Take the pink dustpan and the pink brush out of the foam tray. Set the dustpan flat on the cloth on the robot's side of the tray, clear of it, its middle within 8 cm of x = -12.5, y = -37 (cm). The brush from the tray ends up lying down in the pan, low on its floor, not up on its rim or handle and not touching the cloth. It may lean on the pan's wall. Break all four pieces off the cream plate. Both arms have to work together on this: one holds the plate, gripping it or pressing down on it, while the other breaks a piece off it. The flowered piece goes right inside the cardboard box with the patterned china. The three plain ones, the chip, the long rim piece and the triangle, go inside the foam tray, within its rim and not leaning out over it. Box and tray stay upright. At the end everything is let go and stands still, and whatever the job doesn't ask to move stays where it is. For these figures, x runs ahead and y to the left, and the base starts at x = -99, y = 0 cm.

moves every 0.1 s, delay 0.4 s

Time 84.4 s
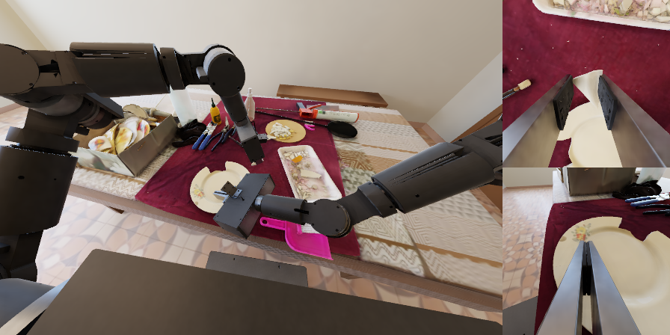C549 R472597304423550541547500588000e590525287 L511593339532594510529501404027e425518304 E509549

L551503467502506491490
L549504468502507490490
L533518479502504494490
L517532488501502498490
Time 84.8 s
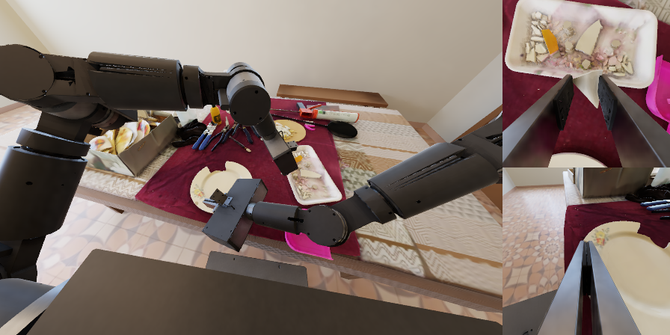C549 R469596299422550537543501590000e586524286 L535592328547587513526500403027e435518301 E509549

L506526495
L501514498
L500506500
hold
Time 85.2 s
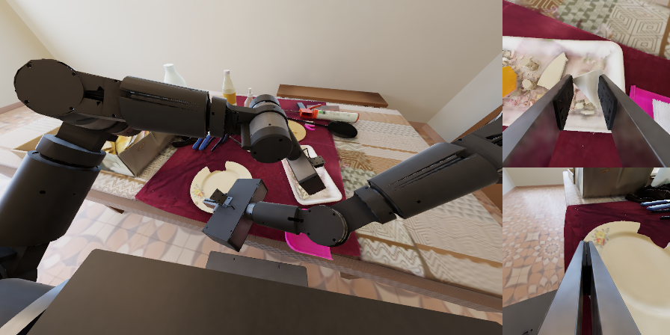C549 R469596299422550537543500590000e586524286 L553599317558581511519500402027e443521298 E509549

hold
hold
L500500500500500500514
L500500500500500500510
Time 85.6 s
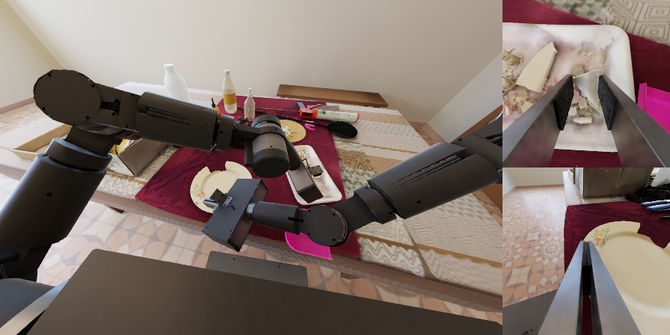C549 R469596299422550537543500590000e586524286 L553603316557581511518500402027e445523298 E509549

hold
hold
hold
hold
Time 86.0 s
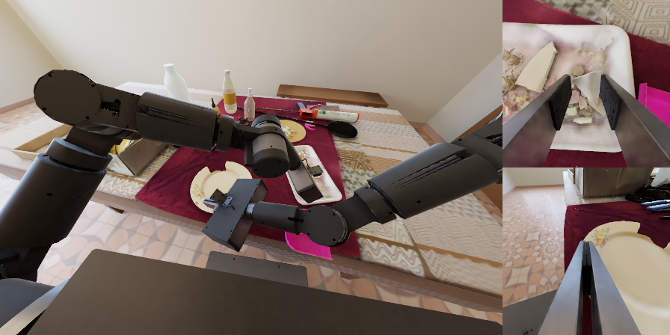C549 R469596299422550537543500590000e586524286 L553603316557581511518500402039e445523298 E509549

hold
L489476502500500500464
L478452504500499500464
L466457518499496504487
L457474529498495509500
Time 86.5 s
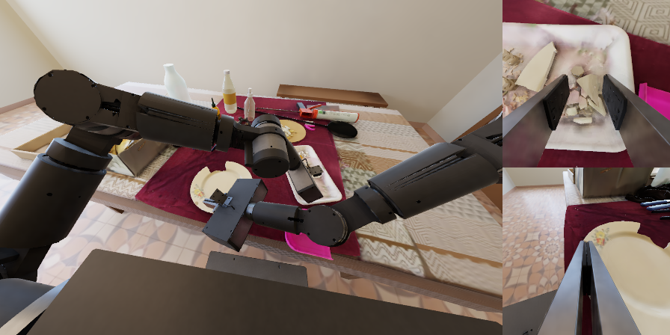C549 R469596299422550537543500590000e586524286 L553603316557581511518500402037e443522298 E509549

L453482532497494510500
L450484532497493510500
L447489522497496511500
L445492511498498511500
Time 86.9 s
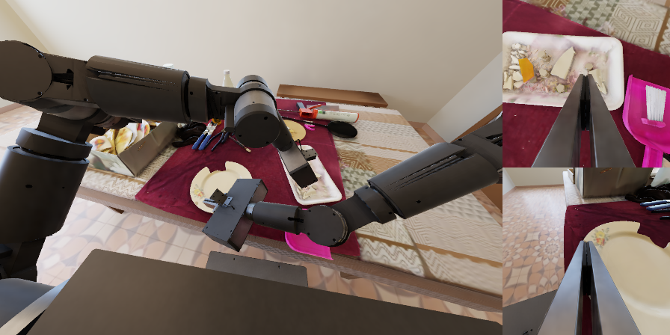C549 R469596299422550537543500590000e586524286 L542589321553584512521500402000e436516299 E509549

L445495500501512510500
L447498492502526510500
R524501507 L446502483502529510500
R548502514 L444505476503529510500
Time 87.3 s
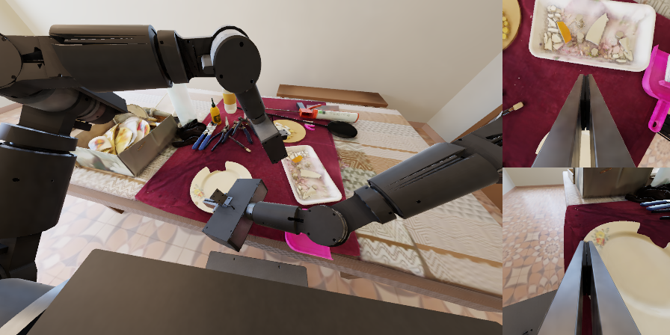C549 R469596299422550537543500590000e587524286 L517583333536593512529501404000e426514301 E509549

R540502530500502500500 L442506473503529510500
R523502541500504500500 L442506472502529510500
R511502550500506500500 L444506472502528509500
R504502556500506500500 L442506471503529510500
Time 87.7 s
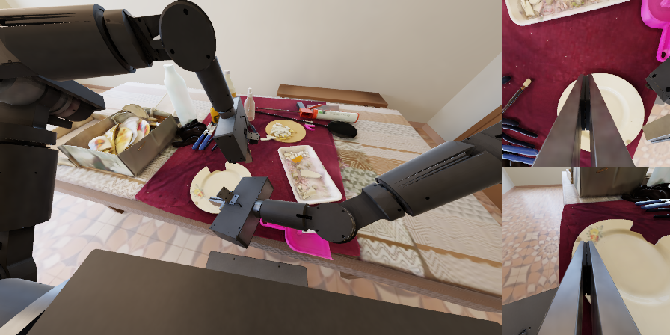C549 R478596302422550538544500590000e593524287 L493584325524597502486506401000e412513303 E509549

R498508545500504500500 L442506471503529510500
R496514533499503500500 L442506471503529510500
R493520518 L467503485502516505500
R492524509 L492500497501503501500
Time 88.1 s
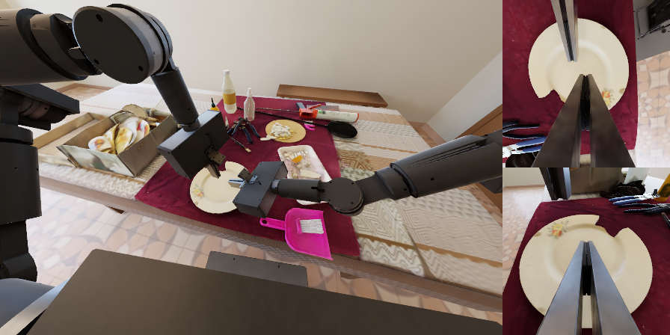C549 R485597320425550543549500587000e603527288 L472586314511599498448504415000e398514303 E509549

R494520502
R498512500
R500505499
hold
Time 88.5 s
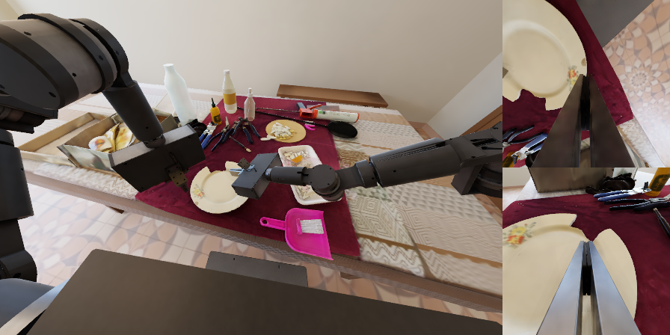C549 R483603333427551545553500585000e601534290 L454588305500600500424500435000e388515302 E509549

hold
hold
L500511499
R500502500 L500522499
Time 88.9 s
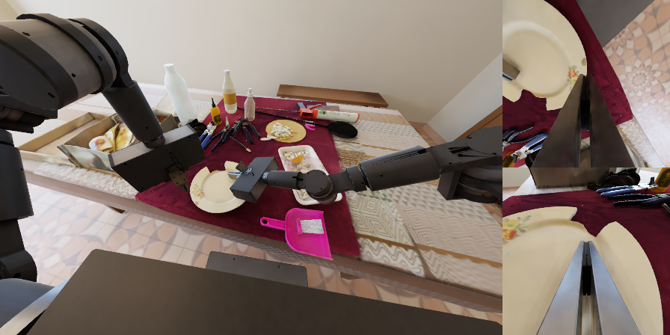C549 R481606333426550545552500585000e600538292 L454588305500600500424500435000e388516302 E509549

R500502500 L499525499
L499525498
L500526498
R500502499 L500526498
L500518499
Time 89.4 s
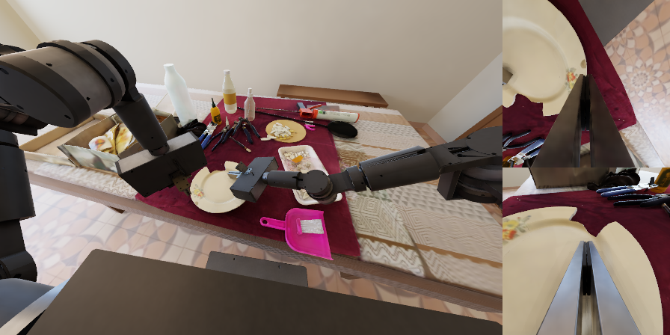C549 R481606333426549545552500585000e600539292 L454595305500600501424500435000e388518303 E509549

L500510500e500512506
L499507499e498512506
L497507498
L497507498
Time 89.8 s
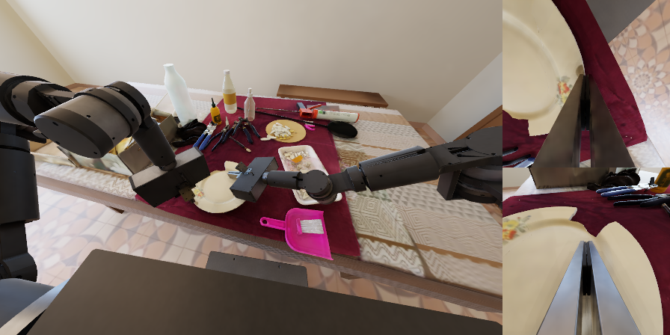C549 R481606333426549545552500585000e599539292 L454605304500600501424500435000e387522306 E509549

L497508497
L498505498
Le499506502
R503502501 L500492500e499503501
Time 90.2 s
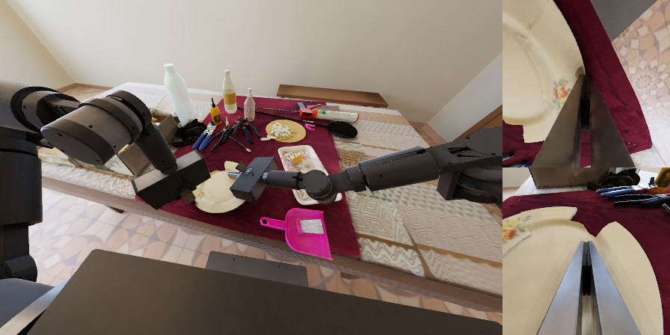C549 R481606333426549545552500585000e599539292 L453607304501600501424501435000e386525307 E509549

R505502503 L500484500
R506502504 L504482504500499500540
R506501505 L507483507500497500540
R504502503 L511484510500494500540
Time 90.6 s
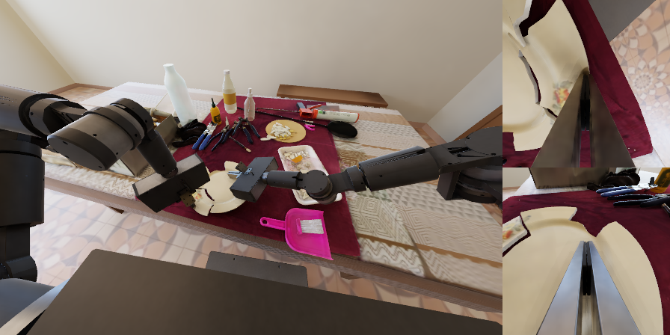C549 R481606333426549545552500585000e600539292 L453607304500600500424500435000e387526308 E509549

R502502500 L513485512500493500538
L508491507500496500524
L502498501500500500505
hold
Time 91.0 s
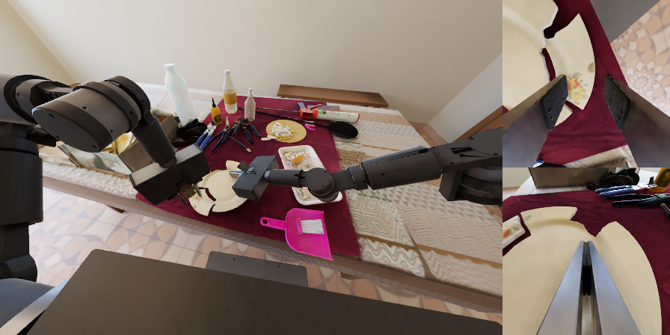C549 R478602335425549544551500586000e597535293 L451596306501600500428501430054e383520306 E509549

hold
hold
hold
hold
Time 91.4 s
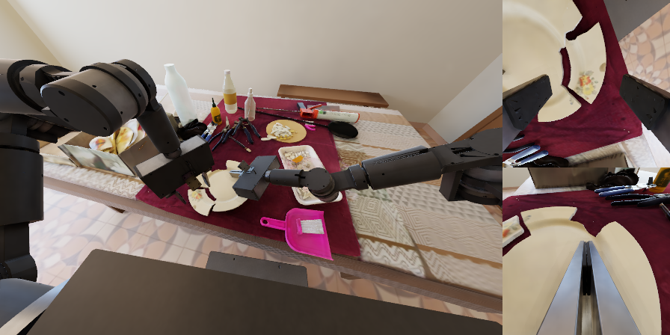C549 R478602335425549544551500586000e597535293 L453594308501600501431501428078e386519306 E509549

L500506499500502500487
L500512498500505500487
L499515498500506500495
L499514498500505500500
L500512499
L501512499
L500511500
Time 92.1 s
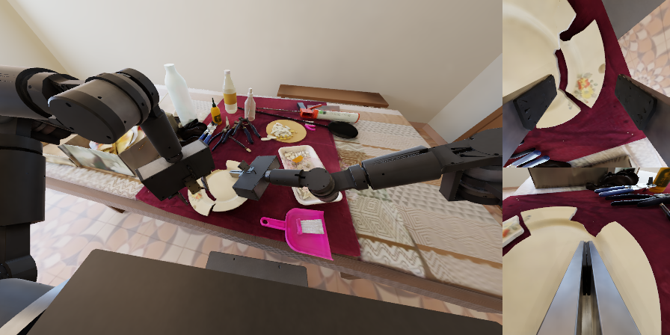C549 R478602335425549544551500586000e597535293 L453598307500600501426501433066e386520307 E509549

L500511500e500512505
L500509500e501513505
L500507500
L500503500500500500471
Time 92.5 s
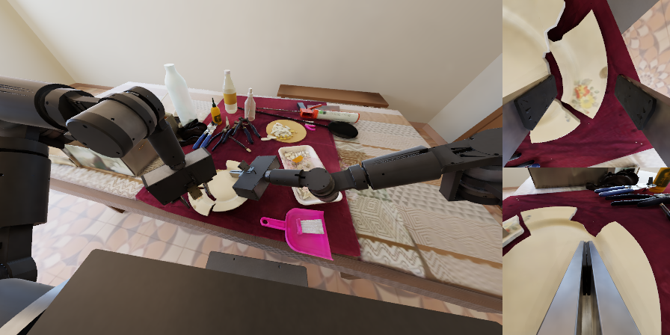C549 R478602335425549544551500586000e597535293 L453602307500600501424501434066e386523309 E509549

L500501500500500500471
L500500500500500500479
L500500500500500500479
L500500500500500500479
